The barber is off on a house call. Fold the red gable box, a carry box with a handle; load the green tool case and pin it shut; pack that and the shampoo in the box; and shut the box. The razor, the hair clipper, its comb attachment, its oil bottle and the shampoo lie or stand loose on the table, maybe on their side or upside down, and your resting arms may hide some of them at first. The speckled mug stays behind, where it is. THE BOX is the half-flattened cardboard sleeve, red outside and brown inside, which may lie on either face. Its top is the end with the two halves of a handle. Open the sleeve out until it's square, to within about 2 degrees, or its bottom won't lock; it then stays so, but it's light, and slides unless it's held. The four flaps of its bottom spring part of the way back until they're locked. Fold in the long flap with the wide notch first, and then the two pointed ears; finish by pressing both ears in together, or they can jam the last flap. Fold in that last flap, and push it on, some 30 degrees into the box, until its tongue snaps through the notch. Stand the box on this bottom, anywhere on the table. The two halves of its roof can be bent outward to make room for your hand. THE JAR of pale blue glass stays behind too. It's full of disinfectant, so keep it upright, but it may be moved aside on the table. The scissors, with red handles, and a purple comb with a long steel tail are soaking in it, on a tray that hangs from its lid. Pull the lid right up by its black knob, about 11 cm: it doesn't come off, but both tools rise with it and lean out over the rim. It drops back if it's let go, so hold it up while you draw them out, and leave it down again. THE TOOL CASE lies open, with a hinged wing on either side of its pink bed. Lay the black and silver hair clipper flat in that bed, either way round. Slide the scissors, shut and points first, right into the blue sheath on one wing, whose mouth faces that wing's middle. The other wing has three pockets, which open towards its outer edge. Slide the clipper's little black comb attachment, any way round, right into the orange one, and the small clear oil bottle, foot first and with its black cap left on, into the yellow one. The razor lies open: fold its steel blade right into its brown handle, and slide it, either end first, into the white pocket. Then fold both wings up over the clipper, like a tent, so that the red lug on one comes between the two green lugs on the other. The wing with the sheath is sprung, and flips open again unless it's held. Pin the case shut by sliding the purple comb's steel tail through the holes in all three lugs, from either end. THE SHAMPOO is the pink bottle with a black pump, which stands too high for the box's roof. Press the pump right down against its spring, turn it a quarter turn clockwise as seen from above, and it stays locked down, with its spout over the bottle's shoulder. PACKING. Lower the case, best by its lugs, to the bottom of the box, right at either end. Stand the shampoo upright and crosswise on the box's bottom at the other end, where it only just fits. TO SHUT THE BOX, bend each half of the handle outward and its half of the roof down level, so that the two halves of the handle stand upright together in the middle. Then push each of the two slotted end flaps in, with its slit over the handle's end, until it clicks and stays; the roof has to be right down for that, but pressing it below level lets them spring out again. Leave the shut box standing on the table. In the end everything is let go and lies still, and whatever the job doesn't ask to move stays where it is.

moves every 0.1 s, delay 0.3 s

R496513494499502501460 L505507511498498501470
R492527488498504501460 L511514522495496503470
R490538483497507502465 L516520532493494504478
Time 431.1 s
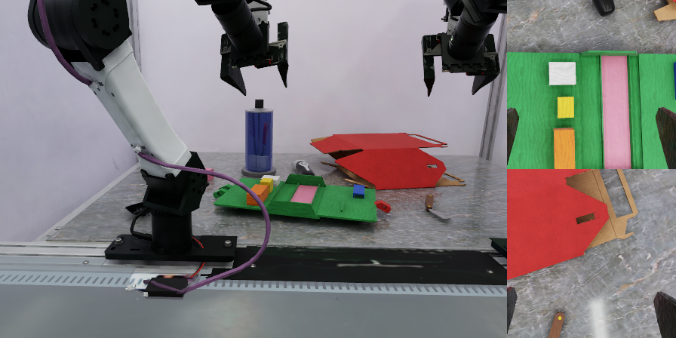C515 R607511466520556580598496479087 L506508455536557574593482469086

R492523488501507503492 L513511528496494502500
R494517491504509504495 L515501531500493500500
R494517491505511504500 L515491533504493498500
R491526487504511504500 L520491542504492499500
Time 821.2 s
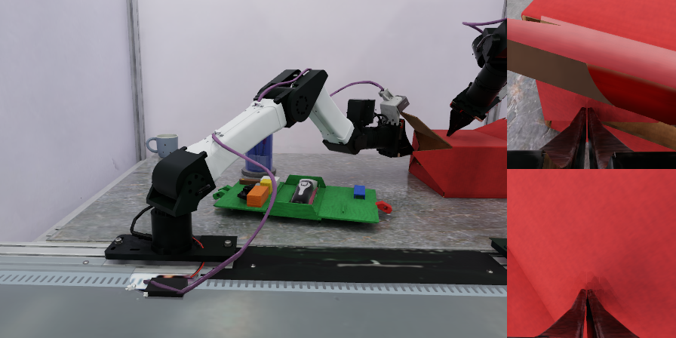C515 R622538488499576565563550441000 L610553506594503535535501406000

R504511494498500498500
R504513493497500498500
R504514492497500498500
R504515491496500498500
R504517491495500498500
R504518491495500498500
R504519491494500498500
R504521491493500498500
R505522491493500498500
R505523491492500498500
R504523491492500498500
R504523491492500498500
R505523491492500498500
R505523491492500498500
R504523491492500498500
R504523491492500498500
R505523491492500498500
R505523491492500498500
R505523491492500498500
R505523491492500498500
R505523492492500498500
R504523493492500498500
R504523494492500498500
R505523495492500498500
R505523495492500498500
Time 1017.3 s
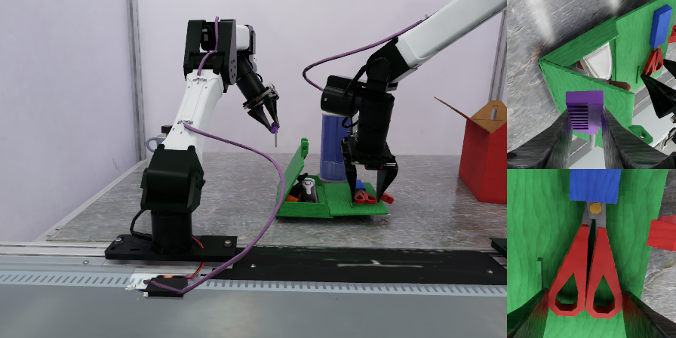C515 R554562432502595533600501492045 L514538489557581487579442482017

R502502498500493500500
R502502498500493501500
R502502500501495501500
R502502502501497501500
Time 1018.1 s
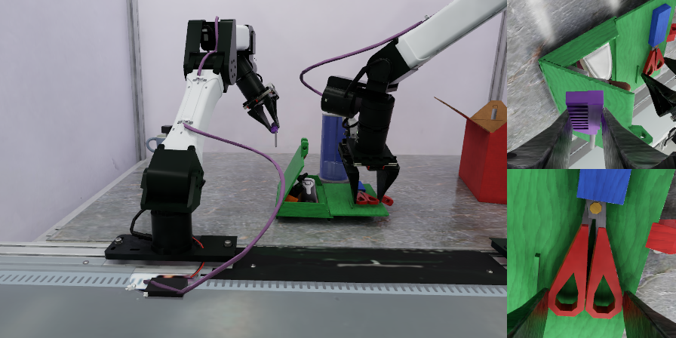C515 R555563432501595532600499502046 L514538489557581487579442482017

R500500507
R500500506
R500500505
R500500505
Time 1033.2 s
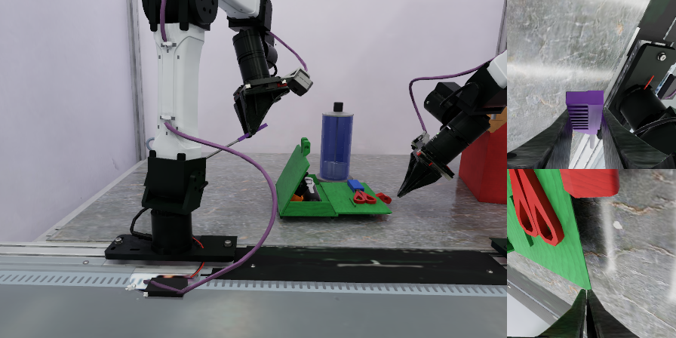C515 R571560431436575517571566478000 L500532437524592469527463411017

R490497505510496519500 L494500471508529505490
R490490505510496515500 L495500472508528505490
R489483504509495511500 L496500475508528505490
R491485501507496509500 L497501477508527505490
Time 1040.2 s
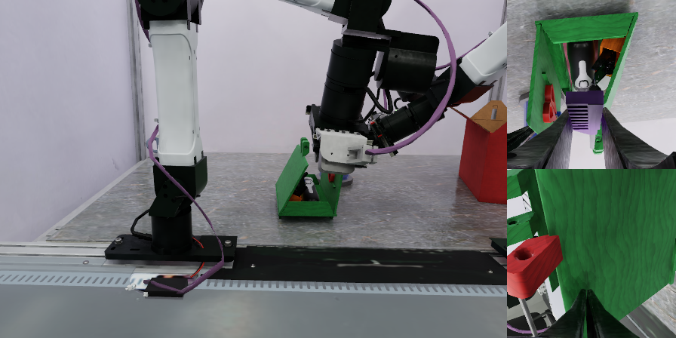C515 R542542438418553520551585485000 L529538403490595529401489504017

R481499507503501502500 L497507502
R483500507503501502500 L496507502
R482501507503501502500 L497505502
R485500507503501502500 L498502501
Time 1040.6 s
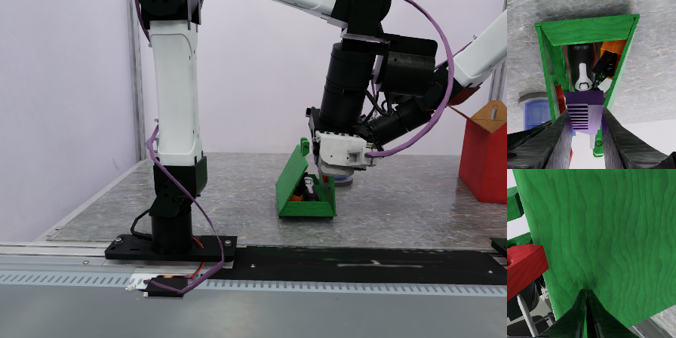C515 R537544438418554520551584484000 L529539403490595529401489504017

R486500506503501502500
R486500506503501502500
R484501506503500502500
R484502506503500502500
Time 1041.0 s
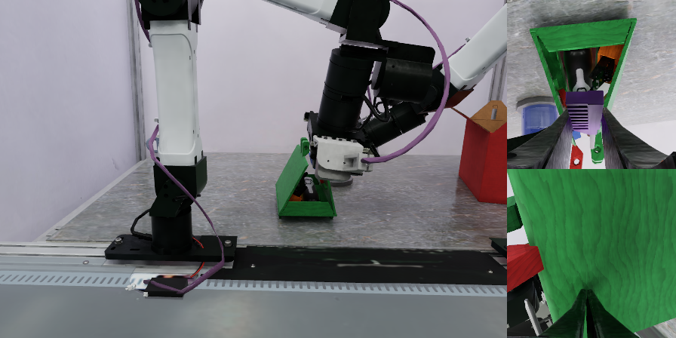C515 R535545439418554521551584483000 L528541404489595529401488504017

R486501506503500502500
R489500505503501502500
R491498505503501502500
R492498505503500502500
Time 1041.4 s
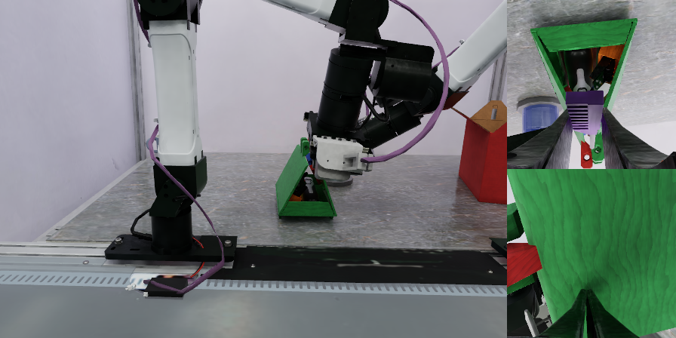C515 R532546439418554521551584484000 L528540404490595529401488504017

R492498505502500502500
R492498505502500502500
R493498504
R495497503
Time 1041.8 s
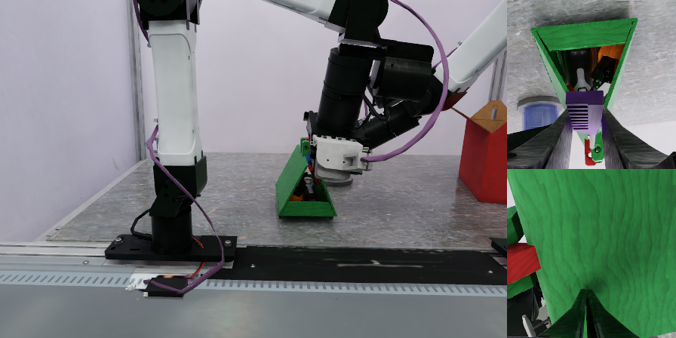C515 R532546439418554521551584484000 L528540404490595529401488504017

R497497502
R498497501
R500499500
hold
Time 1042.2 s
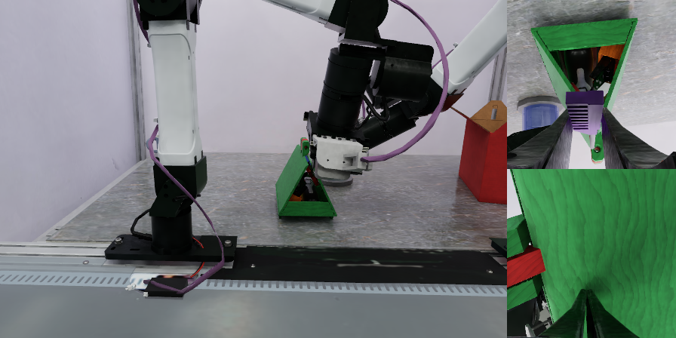C515 R530546440418552522550585485000 L528540404490595529401488504017

R501502499
hold
R501502499
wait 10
L498501502
L496501503
L495501504
L497500506
L499499507
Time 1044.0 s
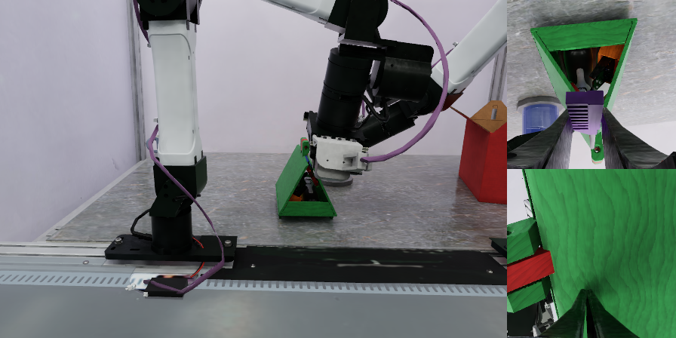C515 R530545441417552523550586486000 L527541404489595529401487504017

L501499508
L502499506
L503499503
L504499502
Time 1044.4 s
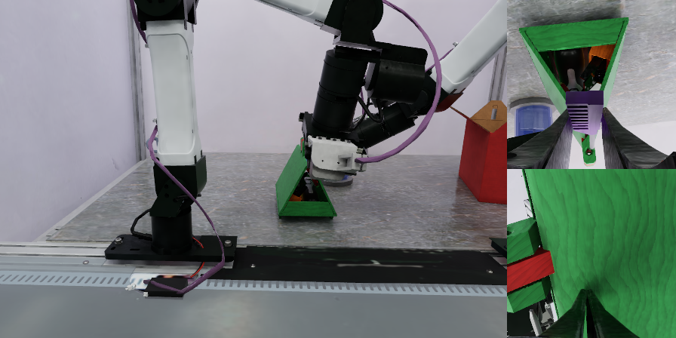C515 R530545441417552523550586486000 L526541406488595528401487503017

L504499501
L504499501
L504499501
L503499501
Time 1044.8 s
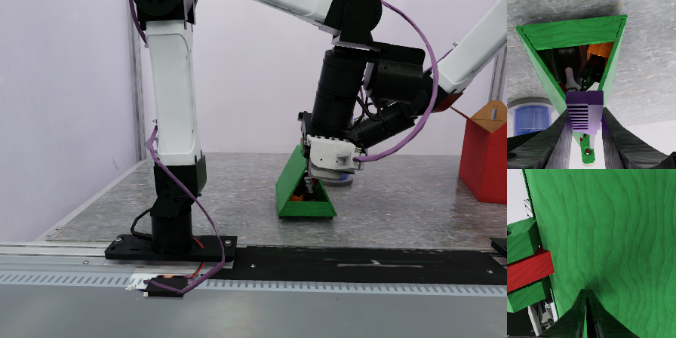C515 R530545441417552523550586486000 L526541406488595528401486503017

L503499501
L503500501
L502500501
hold
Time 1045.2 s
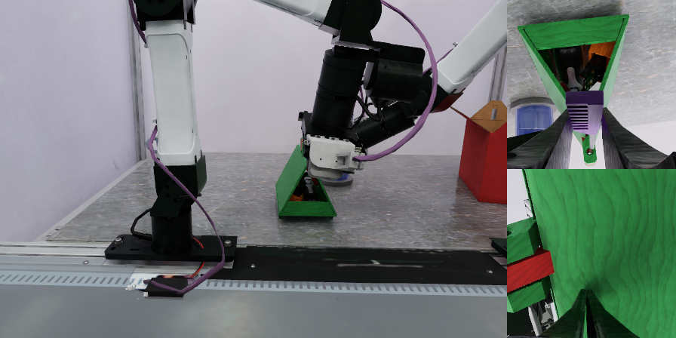C515 R530545441417552523550586486000 L526541406489595528401487504017

hold
hold
hold
hold
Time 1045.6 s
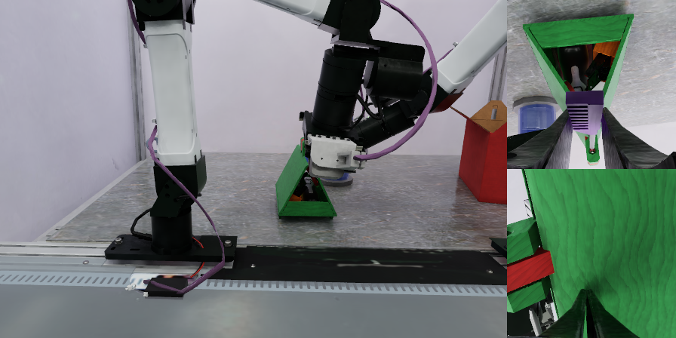C515 R530545441417552522550586485000 L527540407490595528401488504017

L500500501
L499500502
L499499502
L500499504
L500499506
L500499508
L500499508
L501499508
L501499508
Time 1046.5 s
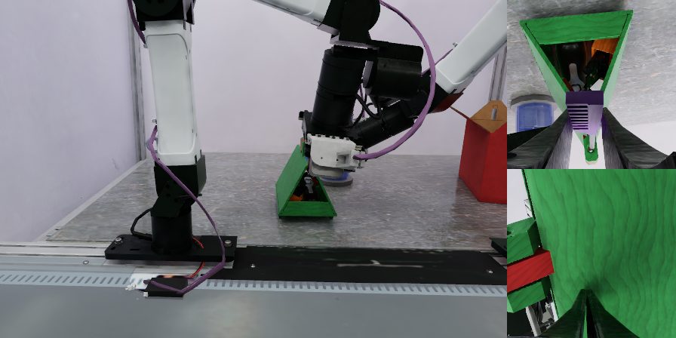C515 R530545441417552522550586485000 L526540408489595528401488503017

L501499508
L500499508
L500499508
L500499508
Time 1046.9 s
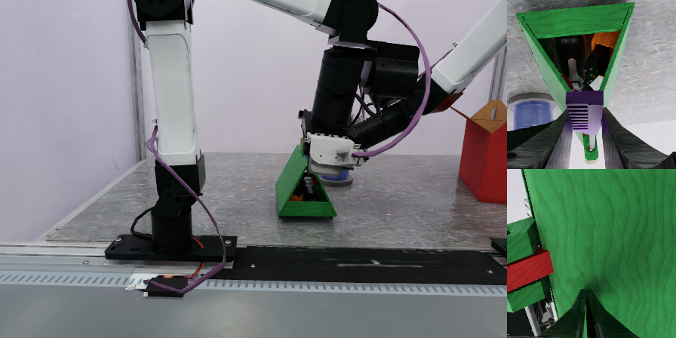C515 R530545441417552522550586485000 L527541411489595528401488503017

L500499508
L500499508
L500499508
L500499508
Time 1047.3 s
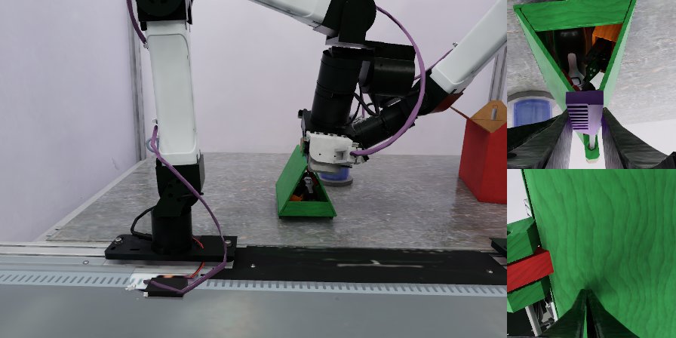C515 R530545441417552522550586485000 L527541413489595528401488503017

L500499506
L500499503
hold
hold
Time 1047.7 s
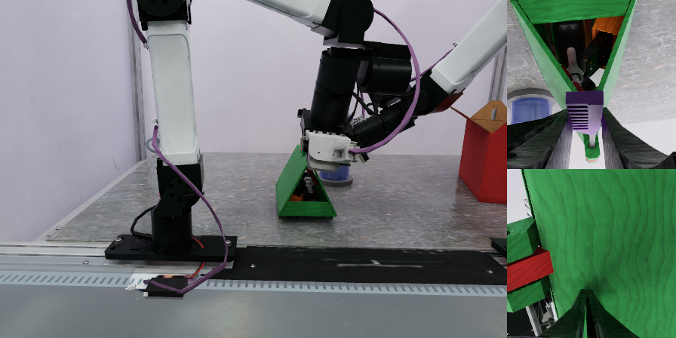C515 R530545441417552522550586485000 L527541416489595528401488503017

hold
L500499504
L500499508
L500499512501500500490
L500499513
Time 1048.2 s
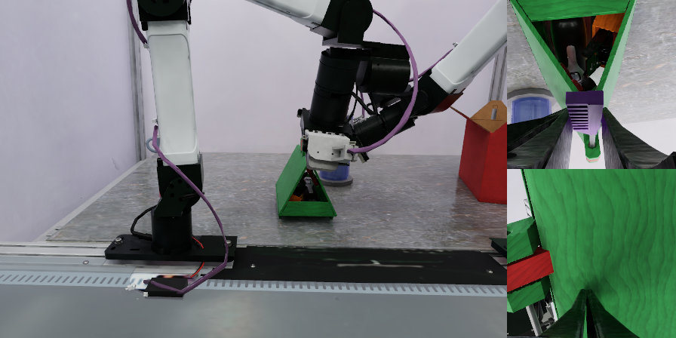C515 R530545441417552522550586485000 L527541417489595528401488504017

L500499514
L500499514
R499497501 L500499515
R498496502 L500499514
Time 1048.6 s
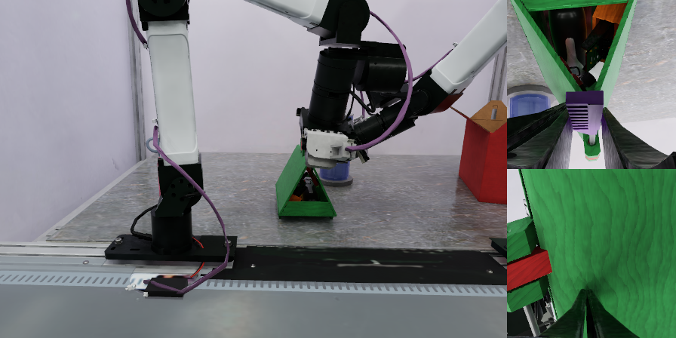C515 R530546440418553522550585485000 L527541420490595528401488504017

R498496502 L500499510
R498496502 L500499509
R498496502 L500499509
R498496502 L500499510
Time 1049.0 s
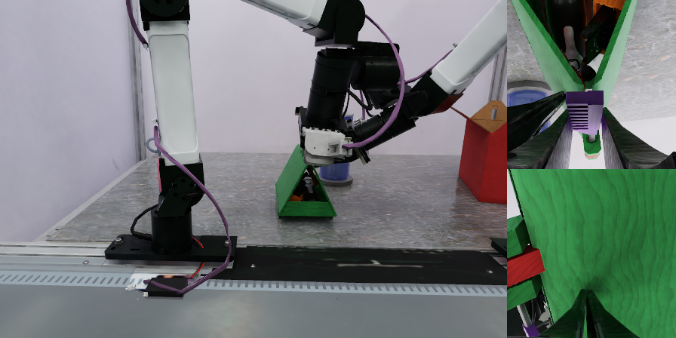C515 R530546440418553522551585484000 L527541424490595529401489504017

R498496502 L500498509
R498496502 L501498508
R498496502 L501498507
R498496502 L501498507
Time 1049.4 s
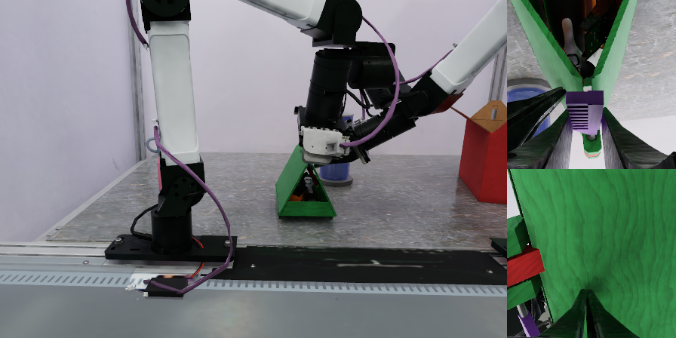C515 R530546440418553522551585484000 L527541426490595529401489504017

R498497502 L501498506
R499497502 L501498505
R498497502 L501498503
R498497502 L501498503
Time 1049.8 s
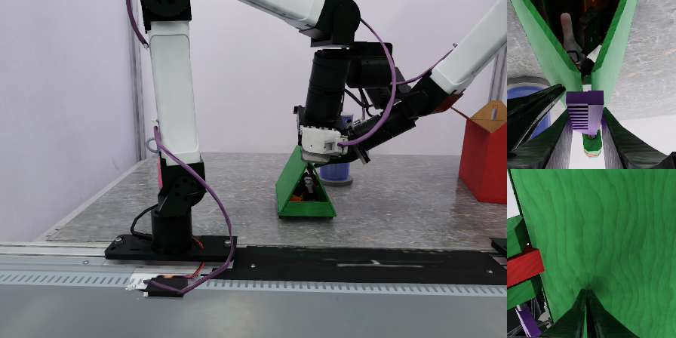C515 R530546440418553522551585484000 L527541428491595529401489505017

R499497502 L501498503
R499497501 L501498502
R499497501 L501499502
R499497501
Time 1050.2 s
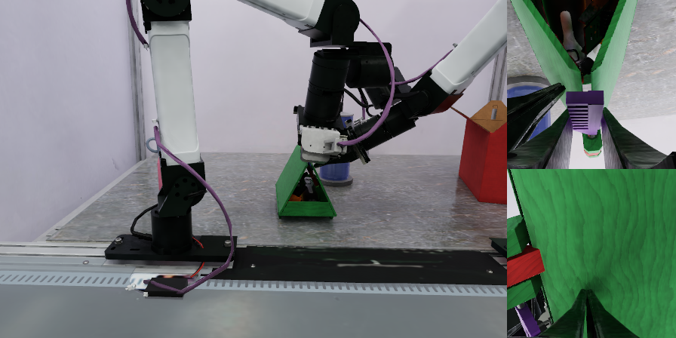C515 R530546440418553522551585484000 L527540428491595529401489505017

R499497502
R499497501
R499497501
R499498501
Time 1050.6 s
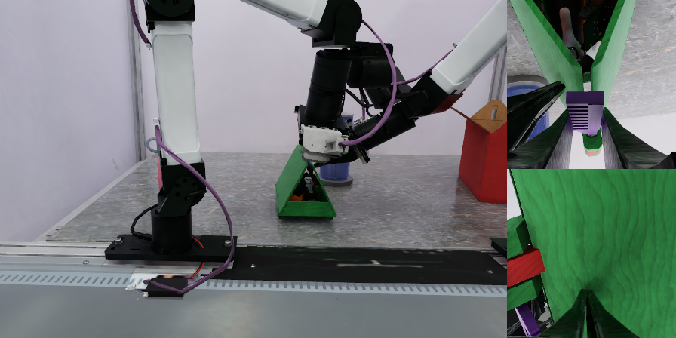C515 R530546440418553522550585484000 L527540429489595529401487504017

R499498501
R499498501
R499498501
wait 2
R501501499
R501502499
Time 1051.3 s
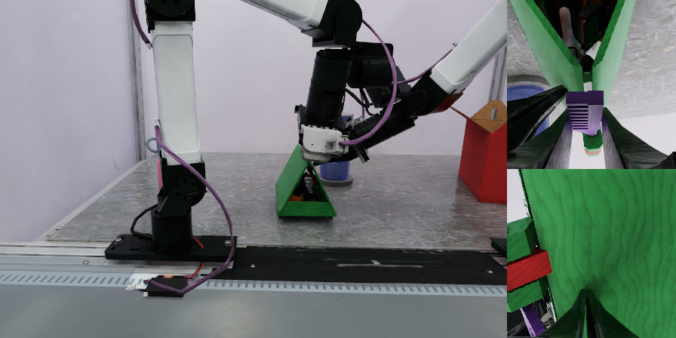C515 R530545441417552522550586485000 L527540429489595529401487504017

R501502499
R501502499
R501502499
R501501499
hold
R501501499
R506496498 L500499500500500500514
R512490496 L500499500500500500512
R511490496 L501492497500500500511
R509491496 L500486494
R512493496500500499520 L498474493499496499500
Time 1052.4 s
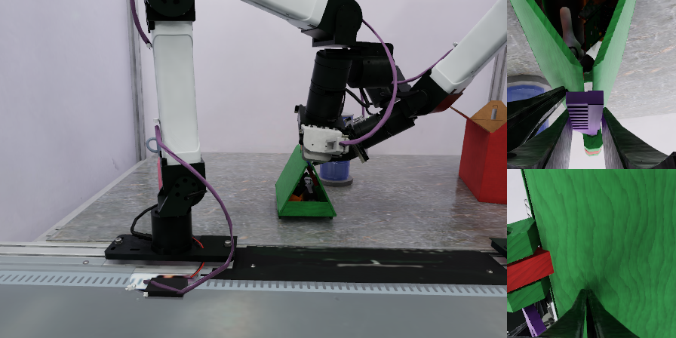C515 R530545440417552522550585485000 L527540429490595529401488503028

R516493495499500498520 L497465493499491499500
R520488494499499499518 L491473498499484498500
R522485494 L485485503498479498500
R518492494 L479500507497476499500
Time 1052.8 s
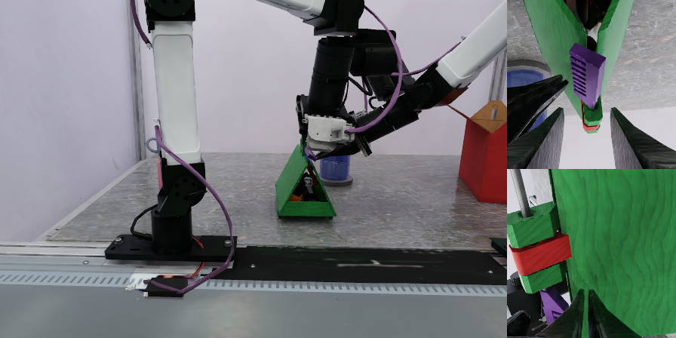C515 R531542440417551523549586486011 L528534429491595530400491500028

R513501493498499498500 L479504510497474498500
R509507493497499497500 L483502511498473496500
R508508495497499497500 L486501511498473494500
R507507495498499498500 L487502510498473493500
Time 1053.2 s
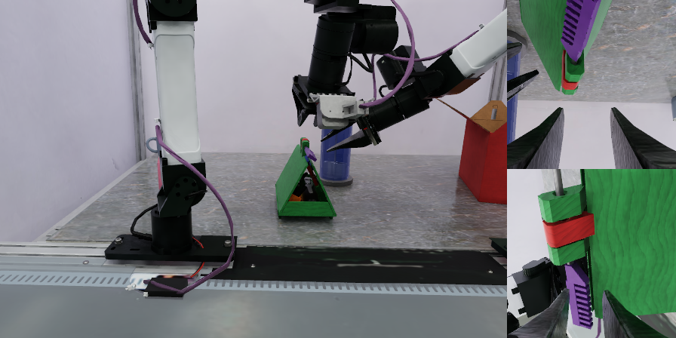C515 R535535439417550524548587487020 L525527432489595529403496477028

R506506496 L487503510498473493500
R506505497 L487503509497473493500
R505504497 L488502509497473493500
R504503498 L489502509498473493500
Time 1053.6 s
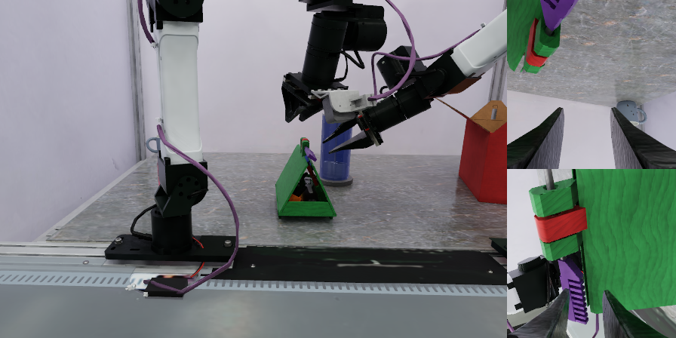C515 R536536439417551523549586486020 L520525438487595528413502452028

R502502498 L489503509498473493500
L489503508498473493500
L489503508498473493500
L489503508498473492518
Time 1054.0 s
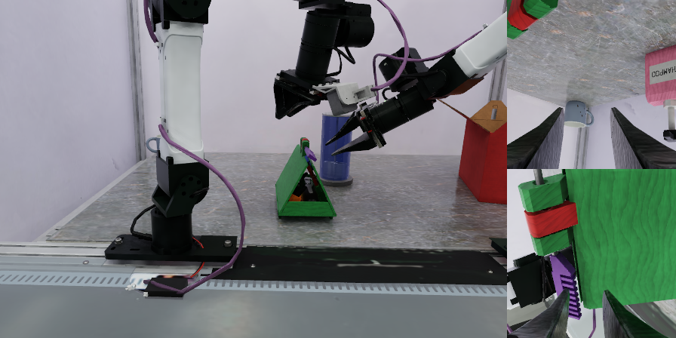C515 R537537438417552522550585486020 L516524442486596526427508432028

L489503508498473492518
L489503508498473492513
L490503508499473493500
L491504507499473493500
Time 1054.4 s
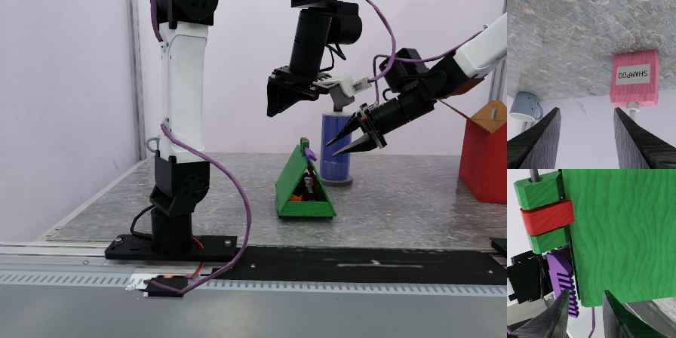C515 R537538438418552522550585486020 L511523447485596523452514413045

L491504507499473492500
L490504507499473492500
L490503507499473492500
L491504506500473492500
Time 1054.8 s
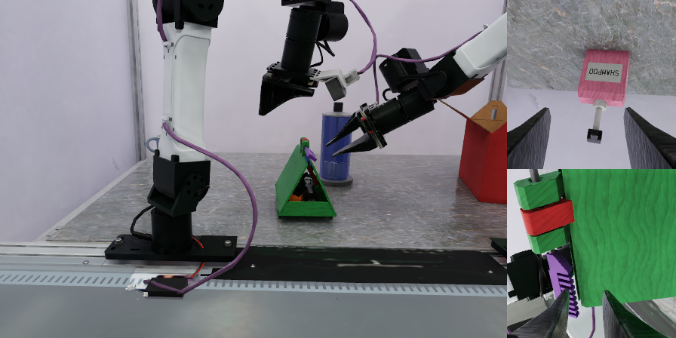C515 R537538438418552522550585486020 L506522452485597521479518404046

L491504506500473492500
L491505506500473492500
L491504507500473492500
L492504507500473492500
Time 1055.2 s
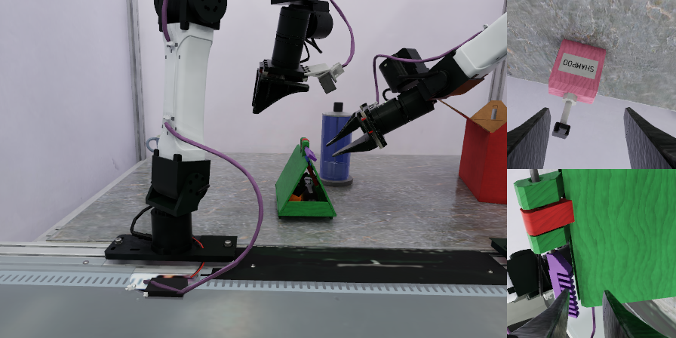C515 R537538438418552522550585486020 L501521455485597519507521402046

L493505505500475492500
L496505503500481493500
R498496501502501498522 L499505502499486494500
R497494502503501495522 L501505502499489494500
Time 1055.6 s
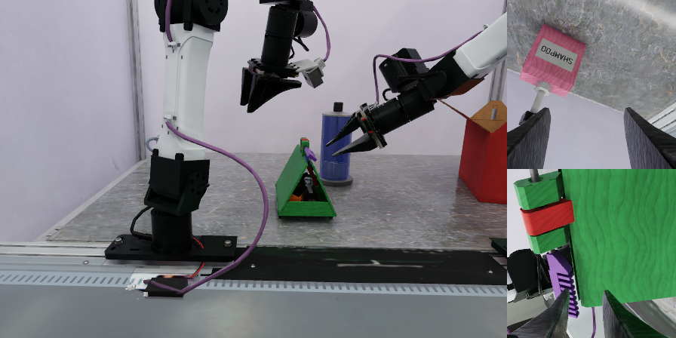C515 R537538438417552522550585486020 L497520458485597518534522409046

R496491502505502493516 L501505502499489495500
R495489503506503491500 L500505502499489495500
R493486502507502490500 L500505503500489495500
R494489501506501492500 L502505503499492495500
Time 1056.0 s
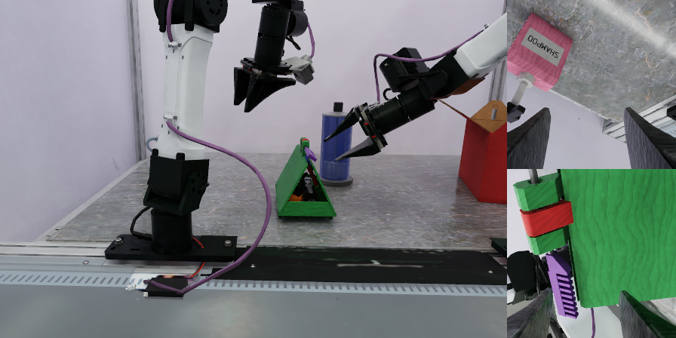C515 R538538438419554524552584485042 L494520459485597517547522415046

R496493502504501494500 L503505502499496496500
R498498501502501495500 L505505501499499496500
R498498500502500496500 L506505501499500497500
R496495499 L506505501499500497500
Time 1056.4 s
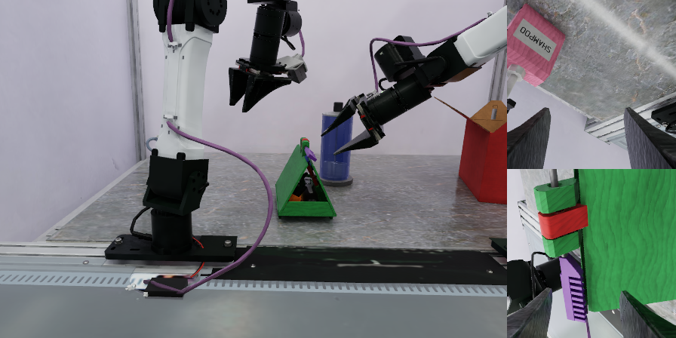C515 R536535439423557527557582489042 L493520459485598516556522420046

R495494499 L505505500498500497500
R495493499 L505505500498501497500
R497496500 L504504500
L502503501
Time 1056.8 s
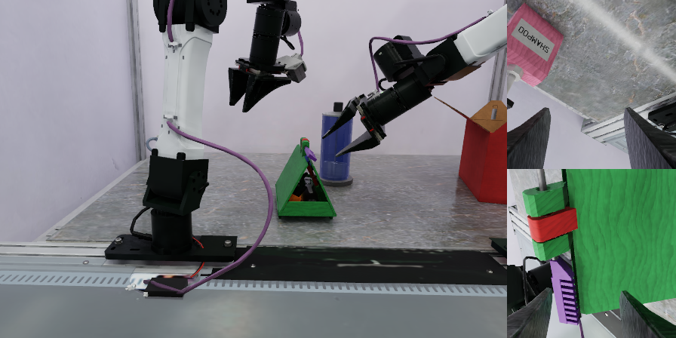C515 R537536439425560528559580489042 L493521459485598516556521420046

L501502501
L500502502
L500501502
L500501502
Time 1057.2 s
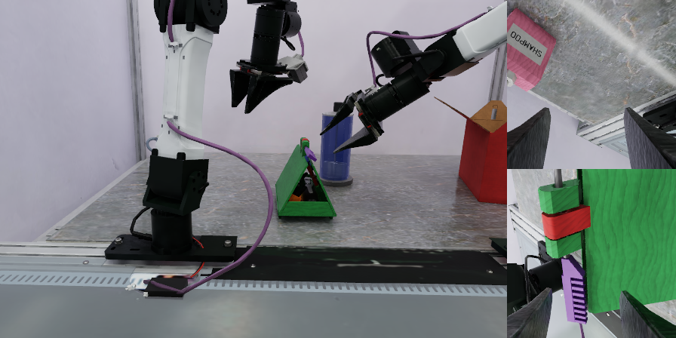C515 R536534439425560529560580490042 L494521459488598514557518420046

hold
R497493501504502494500 L494501503501492499500
R494487502508503488500 L489500505502484498500
R492482503512505482500 L485500506503477497500
R494485505514506479500 L485500506503473496500
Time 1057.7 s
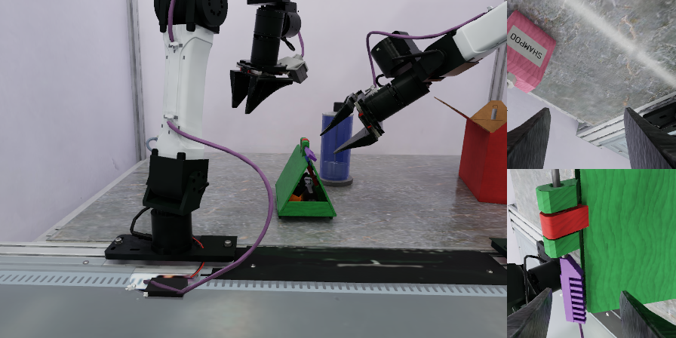C515 R536534439426560529560579490042 L494521459488598514557518420046

R500497506513509475500 L487499505504471495500
R505507508513510471500 L488498505504471494500
R506515509512511469500 L488497506505470494500
R507516510513511469500 L488497506505470494500
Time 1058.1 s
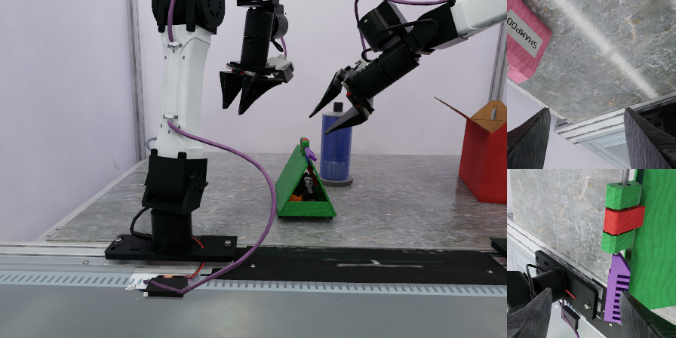C515 R529522438433563539569572501042 L488522461487598512574518435046

R508516510514512469500 L488497506505470495500
R509515511515512470500 L489496506506470495500
R509515511515512470500 L489496506506470495500
R509516512515511470500 L488496506506470495500
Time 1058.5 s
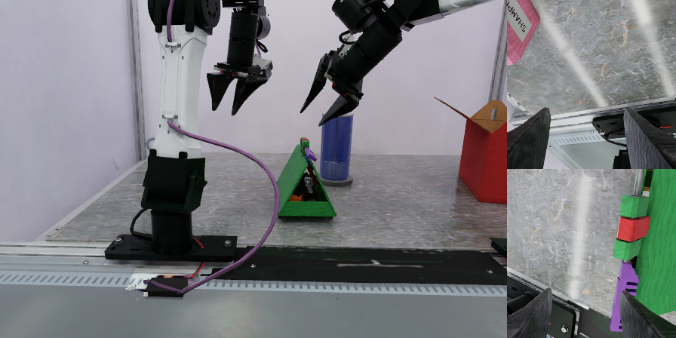C515 R526521438451571551584554505042 L482523462488599511589516458046

R510517512516511470500 L487497506506470495500
R510518512517511470500 L487497505506470495500
R511518511517511469500 L487497504506470495500
R511517511518512470500 L487497503506470495500
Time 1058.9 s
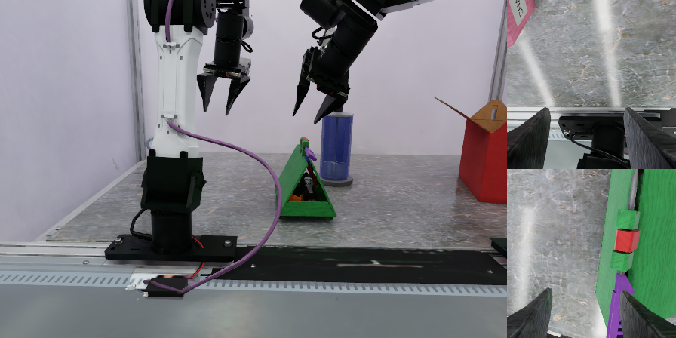C515 R523521439469572562593536505042 L478523463488599510597514482046

R514513510513510477500 L487498502506470495500
R518511509509509483500 L486498500506469495500
R520507509506507489500 L486499499506470495500
R516504509505506493500 L486497498506470495500
